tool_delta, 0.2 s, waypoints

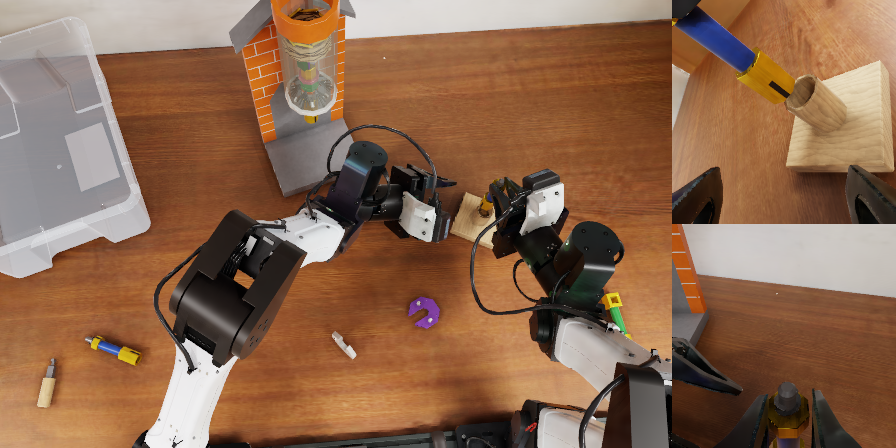R 250 754 354, -34 24 91, 94 -1 35, 20. L 181 828 368, 93 33 18, -10 67 -73, 59. Camera 893, 0 93 37, 100 0 0

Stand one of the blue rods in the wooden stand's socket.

R492502498498498503489 L500500500500500500501
